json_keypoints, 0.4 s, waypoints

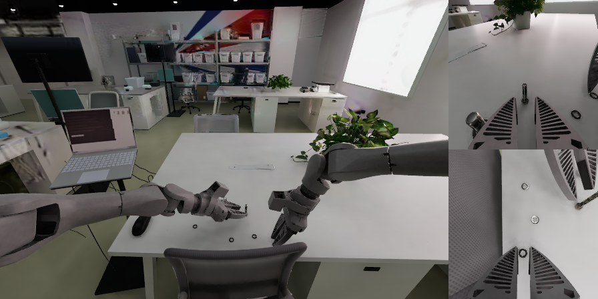R 488 -160 28, 3 29 -96, 100 -9 1, 22. L 615 -40 40, 41 -71 -58, -87 -49 0, 36. Base. Camera 43 25 630, 89 0 -45, 0 -100 0
{"right": {"points": [483.8, -195.0, 142.7, 466.8, -158.2, 27.8, 508.8, -162.2, 28.1]}, "left": {"points": [566.8, 45.0, 109.1, 591.0, -54.1, 39.9, 639.9, -26.2, 40.0]}, "base": [0.0, 0.0, 0.000]}

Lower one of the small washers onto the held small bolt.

{"right": {"points": [482.6, -193.4, 136.1, 466.0, -156.6, 21.2, 507.5, -160.5, 21.5]}, "left": {"points": [574.2, 38.3, 100.4, 599.6, -60.2, 31.1, 647.6, -32.5, 31.5]}}
